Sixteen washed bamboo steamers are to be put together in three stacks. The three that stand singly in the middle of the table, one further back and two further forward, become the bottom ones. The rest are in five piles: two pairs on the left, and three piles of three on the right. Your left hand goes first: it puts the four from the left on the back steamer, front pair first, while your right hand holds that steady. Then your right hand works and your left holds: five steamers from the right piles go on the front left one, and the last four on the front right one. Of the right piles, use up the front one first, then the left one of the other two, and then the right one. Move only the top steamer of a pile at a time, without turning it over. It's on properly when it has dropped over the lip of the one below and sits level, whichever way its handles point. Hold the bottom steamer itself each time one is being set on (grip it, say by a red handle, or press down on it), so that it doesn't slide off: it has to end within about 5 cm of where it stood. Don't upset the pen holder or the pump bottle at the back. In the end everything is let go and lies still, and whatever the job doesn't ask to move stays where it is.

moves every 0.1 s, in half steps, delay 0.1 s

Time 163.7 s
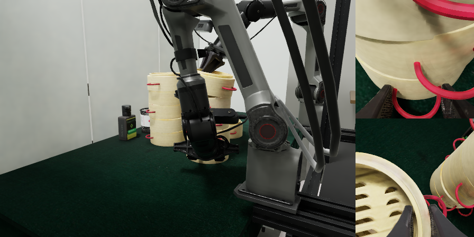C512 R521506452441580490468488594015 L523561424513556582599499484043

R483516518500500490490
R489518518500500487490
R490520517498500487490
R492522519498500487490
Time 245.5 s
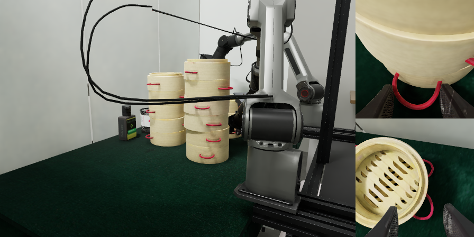C512 R536527588455588514534503594042 L552562482477569569596502529041

R502498506
R502498506
R502500506
R502500506
R501500504
R501500504
R501500504
hold
R501498504
hold
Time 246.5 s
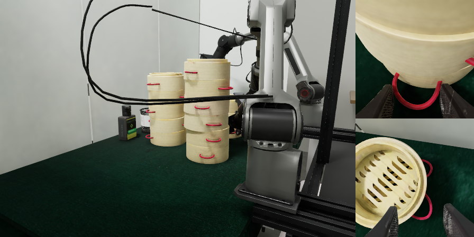C512 R536527589455588515535502594042 L552562482477569569596502529041

hold
hold
R495510504
R489518506
R475542514
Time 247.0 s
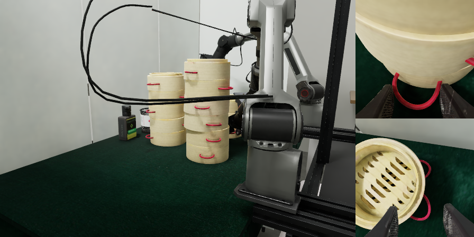C512 R536527590455588516535501594042 L552562482477569569596502529041

R463564518
R470550513
R466552508
R460554510
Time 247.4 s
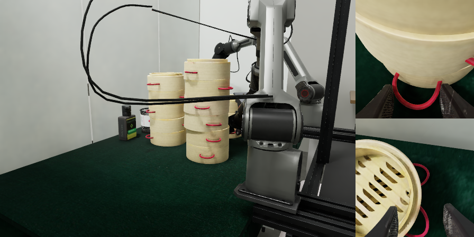C512 R532537593456588515536502593042 L552562482477569569596502529041

R460552513
R465552506
R474534502
R480520500
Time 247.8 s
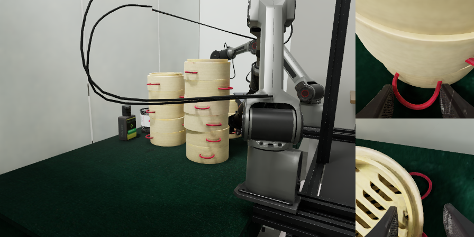C512 R528546594456588515536502593042 L552562482477569569596502529041

R486506501
R489500498
R492498496501498502460
R492498496501498502460
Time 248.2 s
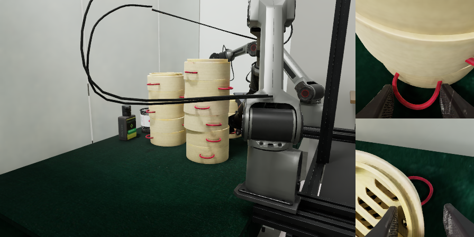C512 R527547595456588516536501593035 L552562482477569569596502529041

R494498495501498502473
R494498495501498502486
R494498495501498502486
R495498494500498500486
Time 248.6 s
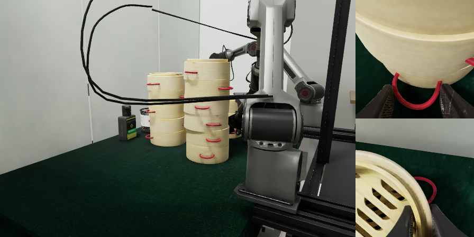C512 R527547595455588516536501593015 L552562482477569569596502529041

R498494494
R500488493
R501470492
R503454490
R502432486
R498414484
R504410459500496503490
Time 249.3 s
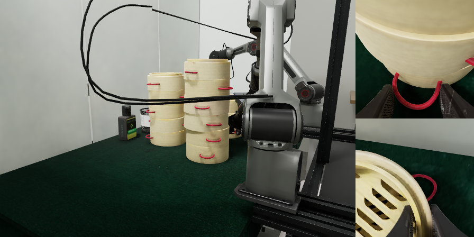C512 R527543594456589515535501594015 L552562482477569569596502529041

R511414434500492503490
R516430415498490501490
R519444408498490501490
R520452410500490503490
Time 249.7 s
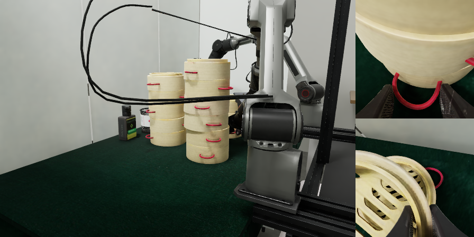C512 R531531584456589514533502594015 L552562482477569569596502529041

R520452413502488503490
R519450416504488505490
R519450416504490505490
R510462437504492505490
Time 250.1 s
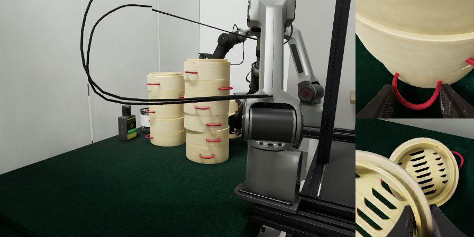C512 R536524571456589512528501596015 L552562482477569569596502529041

R513464438502492506490
R517466432501492504490
R522462419501492504490
R514468435501494504490
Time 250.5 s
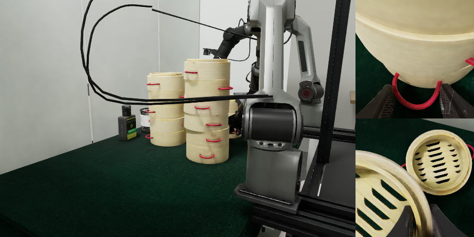C512 R540520561455589511525500597015 L552562482477569569596502529041

R515470434498494504490
R522472429498496504490
R528472417497496502490
R521478434
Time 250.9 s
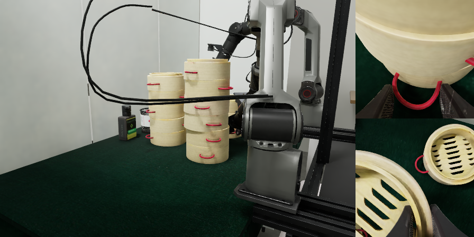C512 R543516552454588510522500598015 L552562482477569569596502529041

R521480434497494502490
R528484427498492501490
R534484412497488500490
R526486431497490500490
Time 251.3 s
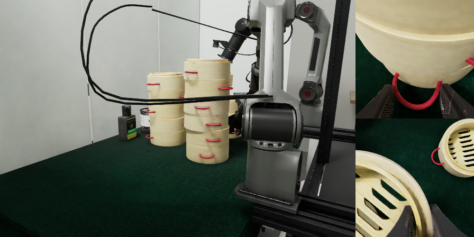C512 R547513540452588508519501598015 L552562482477569569596502529041

R526488431500488500490
R529488426504484502490
R534488415507480502490
R523490438506484501490
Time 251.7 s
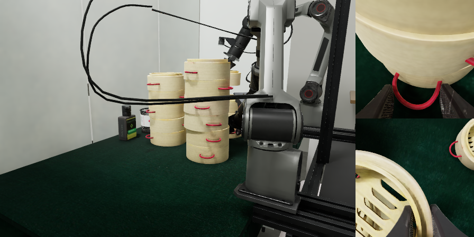C512 R551511531452587506513500599015 L552562482477569569596502529041

R521492444508482501490
R522494449510482503490
R525494446511480504490
R520494453511482504490
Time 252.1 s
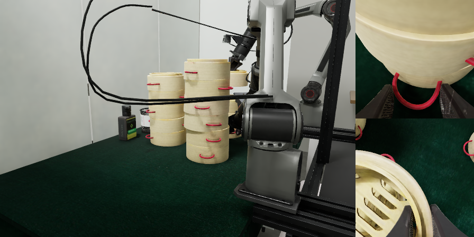C512 R555510522451587505504496600015 L552562482477569569596502529041

R512494469508486504490
R508500477506488505490
R507504480506490505490
R506506478506490505490
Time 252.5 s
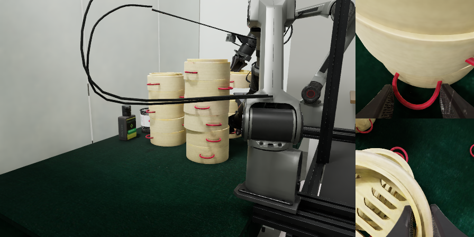C512 R557510517449586505496491600015 L552562482477569569596502529041

R505504476505490504490
R504502482505490504490
R503506488504492502490
R501510492504494502490
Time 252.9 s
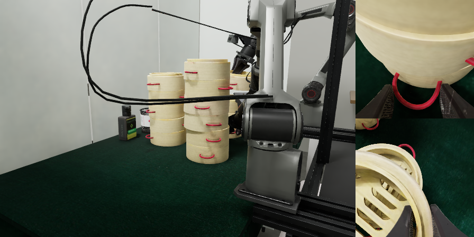C512 R558511514448585505492490599015 L552562482477569569596502529041

R500508493
R500504493
R499498496
R499496496
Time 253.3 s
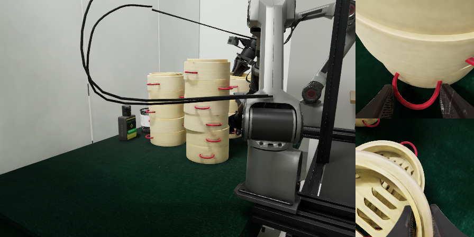C512 R558513514448585505492489599015 L552562482477569569596502529041

R499496496
R499496496
R499496496
R499496496
R499498496
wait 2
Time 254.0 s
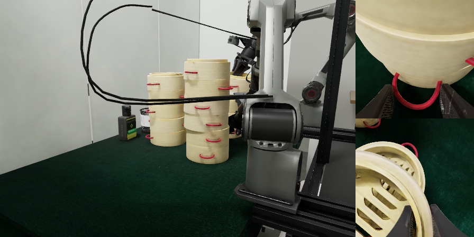C512 R558512514447585505491488599015 L552562482477569569596502529041

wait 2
R496502501
R491506502500500503490
R479512506499500506490
R470520507498500507490
R465524506496502508490
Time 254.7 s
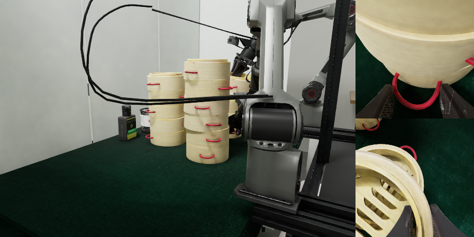C512 R557513514445583506490487599015 L552562482477569569596502529041

R463526508495502506490
R468526504496502505490
R472524503
R479522498
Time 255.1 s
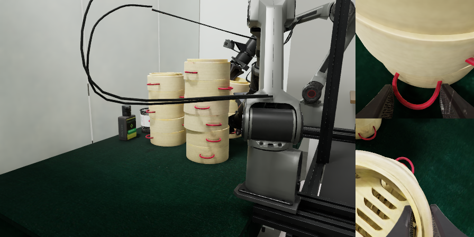C512 R552516515442581506491487599015 L552562482477569569596502529041

R480518497
R483516498
R484514502
R486510508495502496490
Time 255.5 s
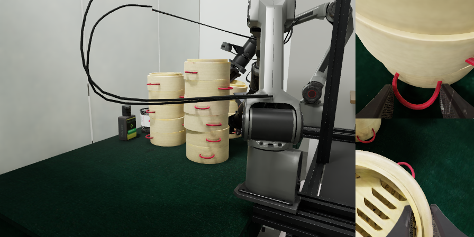C512 R549519515442581506490486599015 L552562482477569569596502529041

R487508510496502495490
R488508514495502494490
R491510514494502492490
R494514515493502490490
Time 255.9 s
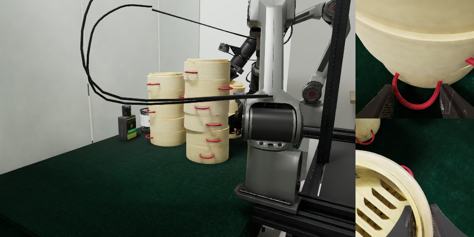C512 R547519516443582504490488599015 L552562482477569569596502529041

R495516516492502489490
R495518516490502487490
R495518516490502487490
R497518512490502487490
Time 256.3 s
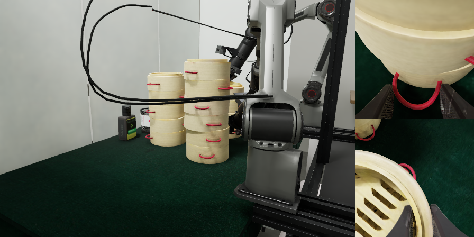C512 R547522517448586500490494599015 L552562482477569569596502529041

R500518510490502487490
R502518503492500489490
R504516499493500490490
R505514496494500492490
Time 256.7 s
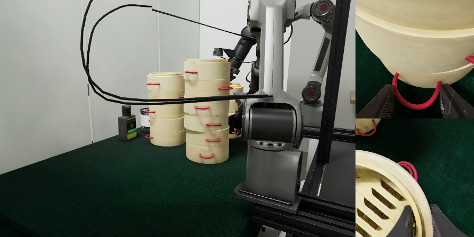C512 R546523517452588497490498599015 L552562482477569569596502529041

R506514495494500492490
R506514495495500494490
R506514495495500494490
R506514495495500494490
R508514497495500494490
R508514497495500494490
R505512496495500494490
R505512496495500494490
R506512495495500494490
R506512495495500494490
R505512496495500494490
R505512496496500495490
R505512496496500495490
R505512496496500495490
R506510498496500495490
R506510498496500495490
R505512496496500495490
R505512496496500495490
R505510496496500495490
R505510496496500495490
R506512498496500495490
R506510498496500495490
R505512496496500495490
R505512496496500495490
R505510496496500495490
R506510498496500495490
R503508498496500495528
R502504499496500495528
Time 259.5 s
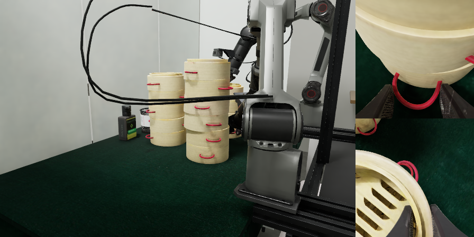C512 R546524517453588497490499600021 L552562482477569569596502529041

R500502500496500495521
R499500498
R497486500
R500476500
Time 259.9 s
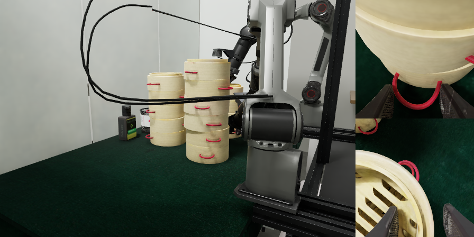C512 R546523517453588496490499599041 L552562482477569569596502529041

R501448502
R502424503
R502422519498508497500
R502434533499514496500
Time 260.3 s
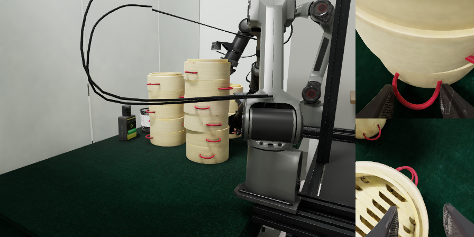C512 R545515517454589495490500600041 L552562482477569569596502529041

R502472556498524494500
R500506573498530491500
R498526574497530490500
R496534578498530491500
